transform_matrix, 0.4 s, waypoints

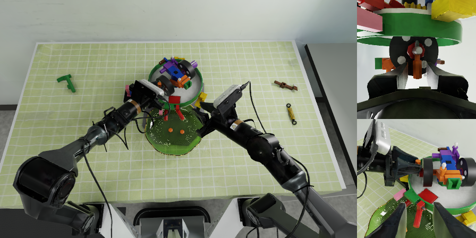R 286 -92 292, 68 58 -44, 65 -76 1, 26. L 428 37 197, 75 -58 -32, 61 79 -1, 27. Camera -3 1 868, 41 -4 -91, -4 -100 3
right matrix: 0.331 0.653 0.681 0.286 0.296 -0.757 0.582 -0.092 0.896 0.009 -0.444 0.292; gripper: 0.026
left matrix: -0.256 0.607 0.752 0.428 0.184 0.795 -0.578 0.037 -0.949 -0.009 -0.316 0.197; gripper: 0.027

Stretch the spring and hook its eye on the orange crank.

right matrix: 0.355 0.348 0.868 0.379 0.301 -0.921 0.247 -0.191 0.885 0.174 -0.432 0.271; gripper: 0.027
left matrix: -0.269 0.445 0.854 0.403 0.188 0.894 -0.406 0.124 -0.945 0.051 -0.324 0.226; gripper: 0.028
